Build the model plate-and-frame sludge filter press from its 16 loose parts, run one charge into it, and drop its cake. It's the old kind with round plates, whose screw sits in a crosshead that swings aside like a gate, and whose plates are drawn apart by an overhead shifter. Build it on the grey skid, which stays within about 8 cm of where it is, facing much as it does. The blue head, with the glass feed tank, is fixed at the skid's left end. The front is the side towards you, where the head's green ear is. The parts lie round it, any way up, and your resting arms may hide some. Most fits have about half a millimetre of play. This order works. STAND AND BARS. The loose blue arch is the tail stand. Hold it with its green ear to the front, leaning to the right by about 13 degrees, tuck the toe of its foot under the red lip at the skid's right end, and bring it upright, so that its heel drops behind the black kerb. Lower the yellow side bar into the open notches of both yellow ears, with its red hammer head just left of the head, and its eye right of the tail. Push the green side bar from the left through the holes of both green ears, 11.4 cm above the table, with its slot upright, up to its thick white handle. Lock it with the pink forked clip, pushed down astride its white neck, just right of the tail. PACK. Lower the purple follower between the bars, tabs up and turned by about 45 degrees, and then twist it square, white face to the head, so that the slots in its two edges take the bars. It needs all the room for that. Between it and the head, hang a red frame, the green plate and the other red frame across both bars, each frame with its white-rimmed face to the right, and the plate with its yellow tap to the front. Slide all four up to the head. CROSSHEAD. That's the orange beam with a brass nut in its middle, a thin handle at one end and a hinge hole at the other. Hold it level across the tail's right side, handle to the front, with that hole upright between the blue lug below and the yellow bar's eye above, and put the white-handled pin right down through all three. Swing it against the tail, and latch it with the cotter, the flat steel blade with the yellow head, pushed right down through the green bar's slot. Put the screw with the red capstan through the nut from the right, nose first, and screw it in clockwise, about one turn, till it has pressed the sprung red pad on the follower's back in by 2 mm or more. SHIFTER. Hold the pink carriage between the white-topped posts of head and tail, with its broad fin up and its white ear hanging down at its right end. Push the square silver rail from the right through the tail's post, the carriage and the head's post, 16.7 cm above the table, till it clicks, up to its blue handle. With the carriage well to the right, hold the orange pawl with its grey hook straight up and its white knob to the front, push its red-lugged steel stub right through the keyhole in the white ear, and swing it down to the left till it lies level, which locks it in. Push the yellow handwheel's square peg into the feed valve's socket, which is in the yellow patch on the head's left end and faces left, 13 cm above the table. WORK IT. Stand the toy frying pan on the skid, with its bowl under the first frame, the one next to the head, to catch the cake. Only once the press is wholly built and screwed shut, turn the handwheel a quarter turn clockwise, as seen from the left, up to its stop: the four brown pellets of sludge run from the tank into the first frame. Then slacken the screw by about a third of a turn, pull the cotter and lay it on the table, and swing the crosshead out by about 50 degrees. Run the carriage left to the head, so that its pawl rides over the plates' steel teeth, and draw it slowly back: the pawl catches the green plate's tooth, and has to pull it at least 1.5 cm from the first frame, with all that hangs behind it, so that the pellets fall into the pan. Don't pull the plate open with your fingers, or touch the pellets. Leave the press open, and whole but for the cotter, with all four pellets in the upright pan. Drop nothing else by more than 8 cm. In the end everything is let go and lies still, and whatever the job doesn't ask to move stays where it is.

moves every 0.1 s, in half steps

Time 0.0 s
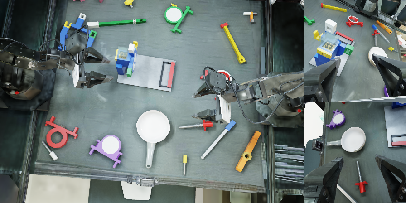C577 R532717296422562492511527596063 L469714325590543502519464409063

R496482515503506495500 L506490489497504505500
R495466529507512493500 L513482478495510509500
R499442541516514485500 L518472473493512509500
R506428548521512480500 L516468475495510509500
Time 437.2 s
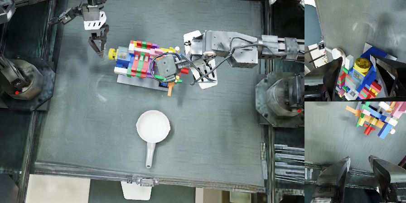C577 R530699317502600510468492594036 L460723343503571430495570571054

R388542409505436491500 L511482531408472495500
R397548404507438491500 L513476544409470489500
R408552396507438493500 L511476557418468481500
R417556390505440493500 L510480559427470478500
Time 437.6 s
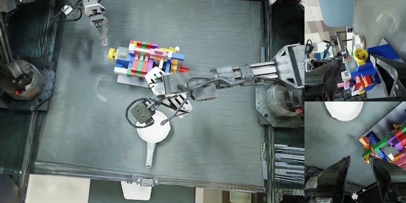C577 R512711300505599515433493574036 L461721350521526406493597525054

R428558386505442495500 L511498543446474479500
R439562386505444493500 L510514527458476481500
R452564382505444493500 L510522500476486488500
R460566379505444495500 L507526481487494496500
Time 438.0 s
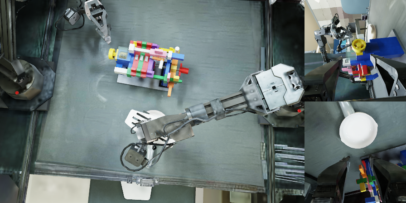C577 R503724282506598520413496550036 L463724354533503406502600504054

R471558387503450495500 L503514481494498501500
R479552400503456495500 L500504486
R486538417502464498500 L498496488
R491528433502470500500 L498494488
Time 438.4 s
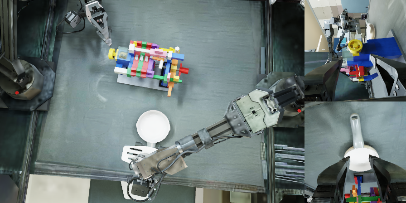C577 R499739263506597525402501521036 L464726353534502406501600503054

R493516448500478502500 L498494488
R495506458500484502500 L498494490
R495490472499490504500 L499494492
R494480487497494505500 L499494496
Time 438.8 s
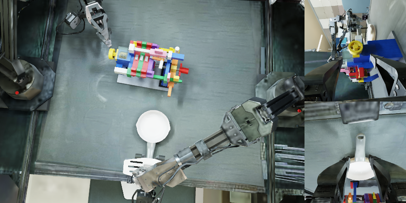C577 R500745257505596527401502512036 L464726352534501406501600501054

R493472493497498505500 L498494498
R493472497 L500496498
R493472497497500505500 L500496500
R495472497497500505500 L500496500
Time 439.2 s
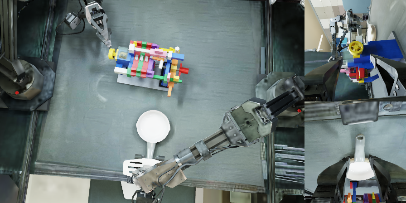C577 R499745257505596527401502512036 L464726352534501406501600501054

R495474497497500505500
R495474497
R496478499
R498486500
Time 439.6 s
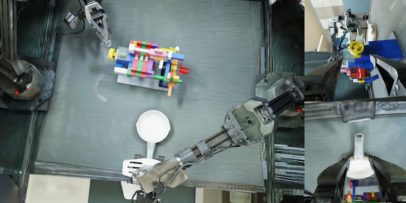C577 R499742256504596526401501512036 L464726352534501406501600501054

R498494500
hold
hold
hold
R501514504
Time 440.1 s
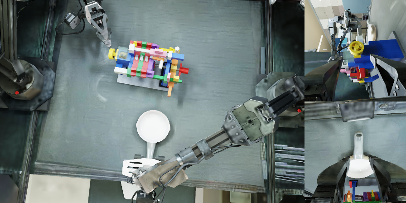C577 R499742256503597526401500512036 L464726352534501406501600501054

R499528508
R504544512
R507548515
R505544517
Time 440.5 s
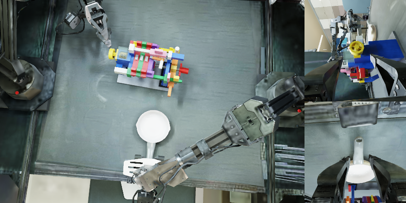C577 R499746256502597525401500510036 L464726352534501406501600501054

R503530516
R505528515
R507530515
R507532515
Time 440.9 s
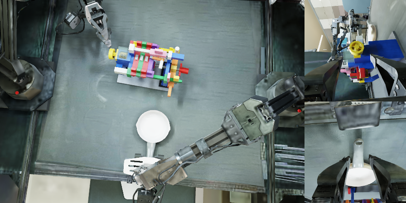C577 R498749257502597525400499510036 L464726352534501406501600501054

R507532515
R507528515
R507530515
R507532515
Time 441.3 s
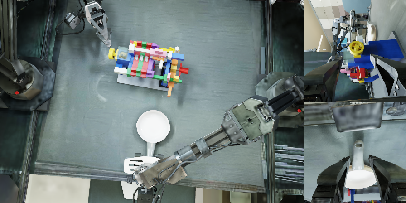C577 R498751258501597525401499510036 L464726352534501406501600501054

R507528515
R506526513503502495500
R508522513503502495500
R508522513503502495500
R508522513503502495500
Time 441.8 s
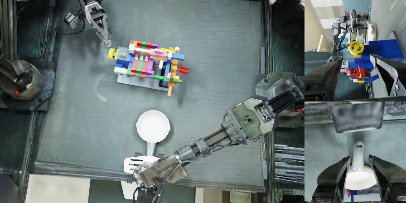C577 R498752258501597525401499510036 L464726352534501406501600501054

R506520511503502495500
R506516509
R507516505
R505512505
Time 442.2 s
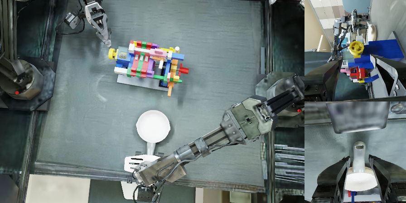C577 R499754259503597526401500511036 L464726352534501406501600501054

R502506502
hold
hold
hold
hold
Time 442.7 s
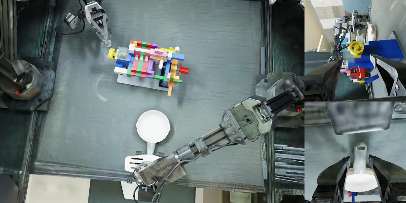C577 R499755260503597526401501511036 L464726352534501406501600501054

R500500500500500500464
R498498500500500502464
R500500500500500500478
R502500498500500500479
R500498500500500500479
R500500500500500500479
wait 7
R500480500
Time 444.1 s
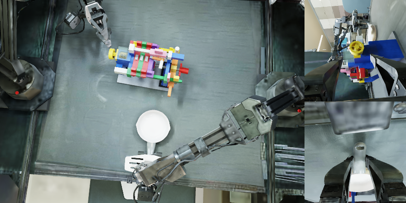C577 R499755260503596526401501511022 L464726352534501406501600501054

R500458500
R486432511
R467410520495502505490
R437424551491506508490
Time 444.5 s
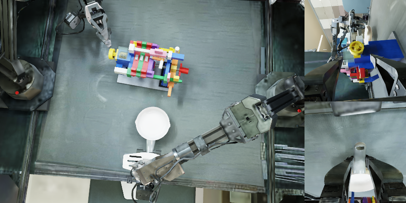C577 R497747262505596526401502512022 L464726352534501406501600501054

R416446583491510506490
R419476597491510506490
R433500596492510503490
R457516574494504503490
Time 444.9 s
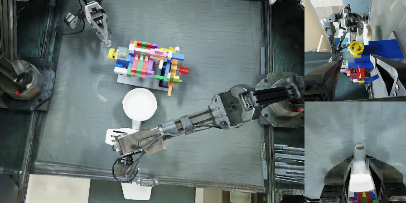C577 R486743277505597522402501518022 L464726352534501406501600501054

R475528555
R489532530496498503490
R501536520
R504520512
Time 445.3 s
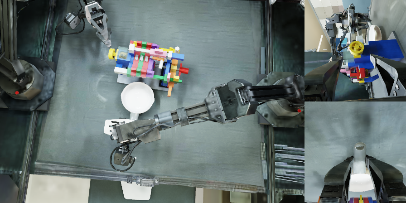C577 R484751286505598521402501518022 L464726352534501406501600501054

R501500504
R496488501
R496484499
R496484499
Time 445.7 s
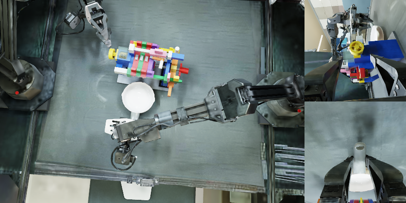C577 R484752286505598521402502518022 L464726352534501406501600501054

R495484497
R498488498
R498494500
hold
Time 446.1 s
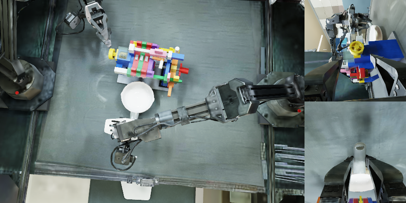C577 R483750286504598520402501518022 L464726352534501406501600501054

R498496500
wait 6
R501500506500502502490
R500500510499504504490
R503502516
R505504519
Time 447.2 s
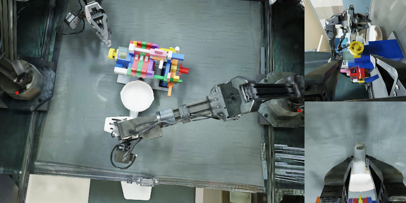C577 R483749287502598519402498518022 L464726352534501406501600501054

R507504517
R507504517
R507500517
R509504515
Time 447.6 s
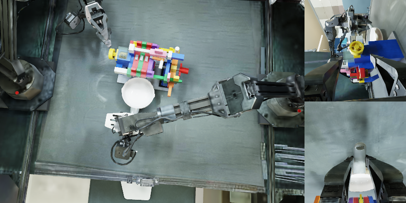C577 R484749290502598519402498519022 L464726352534501406501600501054

R507504517
R507504517
R507504515
R507504517
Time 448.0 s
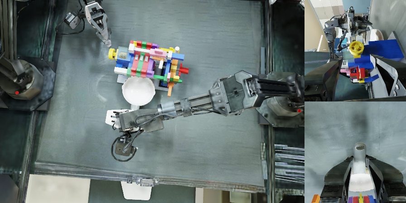C577 R484749293502598519402498519022 L464726352534501406501600501054

R507502517
R507504517
R507504517
R509504519
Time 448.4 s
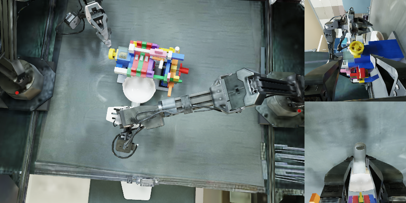C577 R484749295502598519402498519022 L464726352534501406501600501054

R509504517
R507504517
R507504517
R509506517
